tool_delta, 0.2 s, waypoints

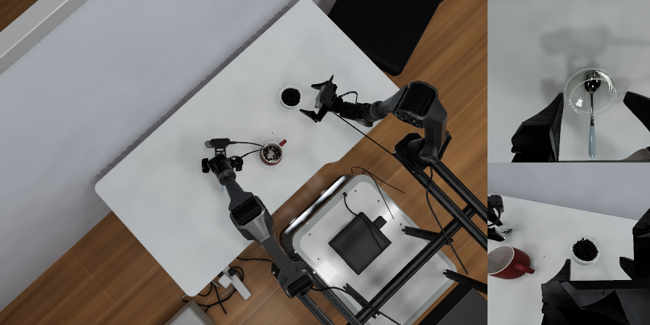R 245 1235 343, -70 63 35, 45 0 89, 99. L -84 1336 102, 0 100 0, 100 0 5, 100. Camera 1364, 0 100 9, 100 0 0

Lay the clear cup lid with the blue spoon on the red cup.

R504499499500501500501 L499499500501502498500
